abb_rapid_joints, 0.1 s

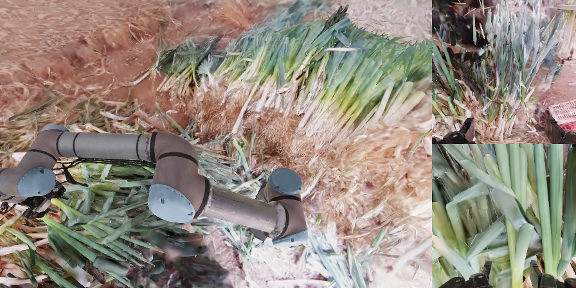R joints 118 -34 34 -87 -99 29, 695 15 554, 3 -18 -98, 1 98 -18, 49. L joints 71 -127 111 -104 -81 -15, 376 503 854, 52 -2 -85, 3 100 0, 88. Camera 24 8 1361, 30 -52 -80, -87 -50 0
T_ROB_R: MoveAbsJ [117.9,-33.7,33.8,-86.7,-99.4,29.0], vmax, fine, tool0;
T_ROB_R: g_MoveTo 49.4;
T_ROB_L: MoveAbsJ [71.0,-127.2,111.4,-103.6,-81.1,-14.7], vmax, fine, tool0;
T_ROB_L: g_MoveTo 87.6;

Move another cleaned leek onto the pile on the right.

T_ROB_R: MoveAbsJ [117.2,-29.5,31.8,-86.1,-97.8,28.1], vmax, fine, tool0;
T_ROB_R: g_MoveTo 49.1;
